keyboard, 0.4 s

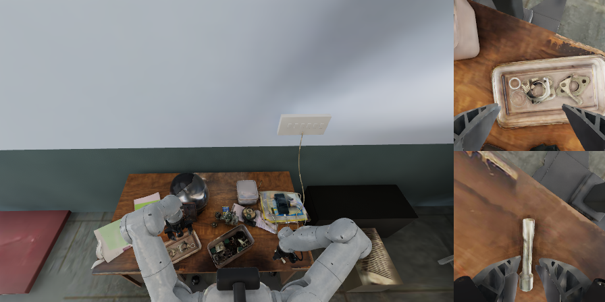R 300 1272 361, 0 100 -1, -82 0 -57, 22. L -249 1161 424, 8 98 -21, -93 0 -36, 70. Camera 1301, 0 74 68, 100 0 0

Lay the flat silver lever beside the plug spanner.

R> a33 r56 w10 i1 q1 z6 L> x1
